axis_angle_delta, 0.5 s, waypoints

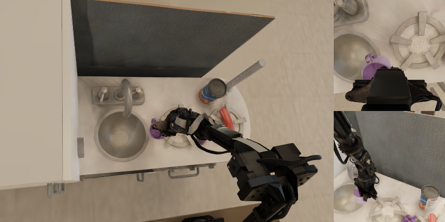R 271 42 83, 1 6 -100, -15 -99 -6, 6. Camera 149 250 765, 25 -30 -92, -7 -96 29

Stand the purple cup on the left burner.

position: 1.1 -6.2 0.1; rotation: 0.14 -0.05 0.99 6.9; gripper: 0.0
